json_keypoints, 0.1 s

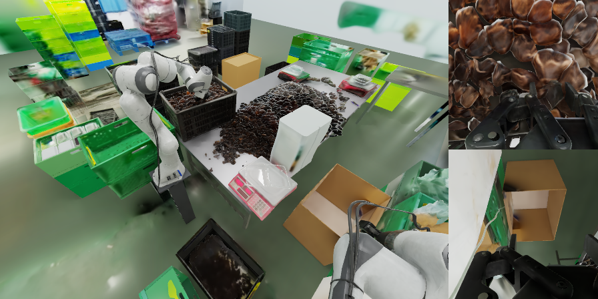R 345 -440 399, 48 2 -88, 0 100 2, 87. L 430 800 274, 7 48 -88, 99 -16 -1, 41. Camera -131 -254 994, 40 54 -74, 80 -60 0
{"right": {"points": [287.6, -442.5, 504.6, 345.0, -493.4, 397.8, 344.7, -386.1, 400.4]}, "left": {"points": [421.0, 742.4, 378.8, 459.7, 794.7, 273.5, 399.5, 804.6, 273.9]}}

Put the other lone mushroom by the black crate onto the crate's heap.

{"right": {"points": [287.6, -442.5, 504.6, 345.0, -493.5, 397.9, 344.7, -386.1, 400.5]}, "left": {"points": [419.6, 741.4, 380.5, 459.1, 793.5, 275.4, 399.0, 803.6, 275.5]}}
